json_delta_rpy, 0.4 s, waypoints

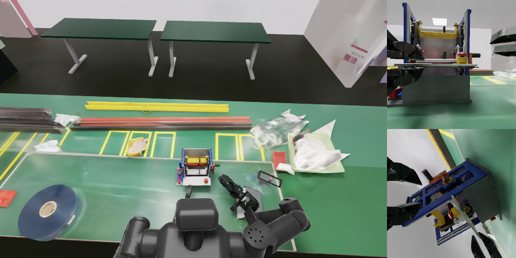R 439 -173 178, 73 69 2, -59 62 52, 38. L 384 34 118, 98 -20 -2, -2 0 -100, 18. Camera -105 0 1324, 64 2 -77, 4 -100 1

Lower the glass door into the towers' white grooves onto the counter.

{"right": {"position": {"x": 10.4, "y": -46.0, "z": -7.9}, "rotation": {"roll": 15.5, "pitch": 8.7, "yaw": -18.3}}, "left": {"position": {"x": 0.2, "y": 0.2, "z": -0.2}, "rotation": {"roll": 0.0, "pitch": 0.0, "yaw": -0.1}}}
